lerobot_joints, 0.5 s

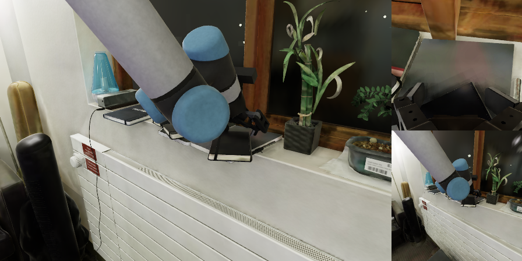R joints -208 -47 102 -177 -69 -30, 741 -139 31, 61 9 -79, 14 -99 -1, 75. Camera 189 -481 271, 70 63 -34, 66 -75 -2
{"j1.pos": -207.9, "j2.pos": -47.3, "j3.pos": 102.3, "j4.pos": -177.0, "j5.pos": -68.8, "j6.pos": -29.5, "grip.pos": 88}

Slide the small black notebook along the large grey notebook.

{"j1.pos": -207.9, "j2.pos": -48.2, "j3.pos": 102.4, "j4.pos": -176.4, "j5.pos": -68.9, "j6.pos": -29.5, "grip.pos": 88}
